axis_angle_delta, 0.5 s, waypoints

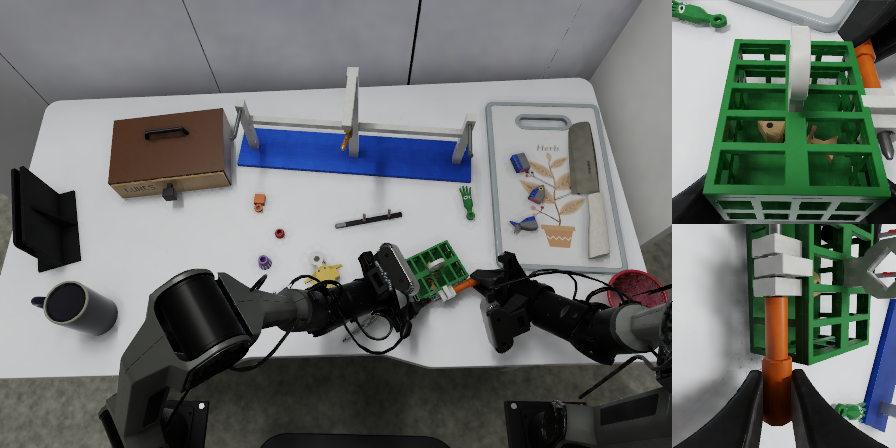R 241 -219 39, 50 55 -67, 63 30 71, 14. L 243 -103 20, 33 -74 -58, -90 -43 3, 74. Camera 3 -5 844, 40 4 -92, 0 -100 -4

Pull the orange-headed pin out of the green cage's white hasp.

right position: 1.2 -2.4 0.0; rotation: -0.42 -0.74 -0.53 1.2; gripper: 0.0
left position: 0.0 0.0 0.0; rotation: 0.33 -0.93 -0.14 0.5; gripper: 7.0
